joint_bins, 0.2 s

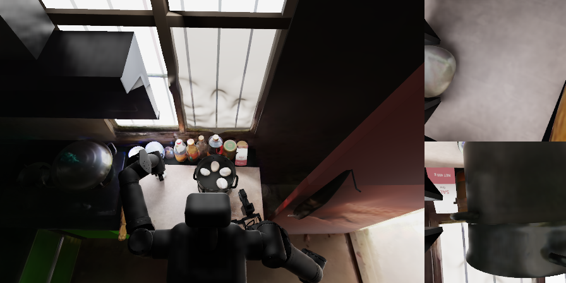R joints 26 -48 40 -112 54 26 -38, 322 -188 142, 95 31 3, -1 -7 100, 32. L joints 90 157 25 -66 -102 -23 25, 469 321 22, -1 1 -100, 93 37 0, 63. Camera -93 -10 1470, 49 0 -87, 1 -100 1

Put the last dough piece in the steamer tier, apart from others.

128 128 128 128 128 128 128 76 128 128 128 128 128 128 128 138
